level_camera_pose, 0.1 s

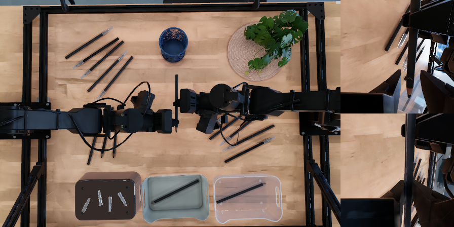R 16 760 63, -85 52 1, -52 -85 0, 8. L 5 756 7, 85 52 -1, 52 -85 0, 19. Camera 859, -1 100 4, 100 1 0
R504690266415552501448415500008 L501689252585552499552415500019

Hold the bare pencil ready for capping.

R504690266415552501448415500000 L501689252585552499552415500022
